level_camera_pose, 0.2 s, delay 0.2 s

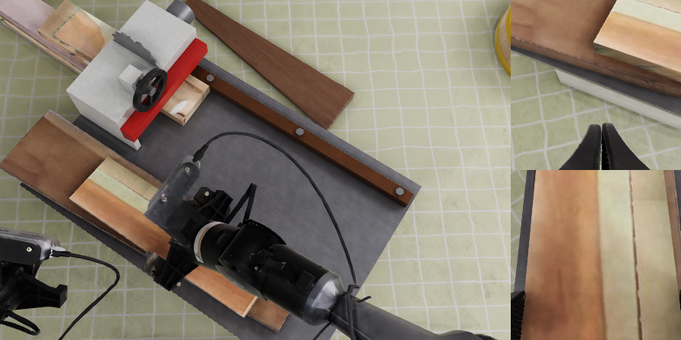R -117 789 208, -51 79 33, 54 0 84, 82. L -283 734 161, 14 76 64, 98 0 -21, 0. Camera 934, 0 93 36, 100 0 0
R471697302449579533554500584082 L429683290514576564598500479000

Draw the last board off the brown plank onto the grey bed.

R488694300447577535554499584066 L429684290
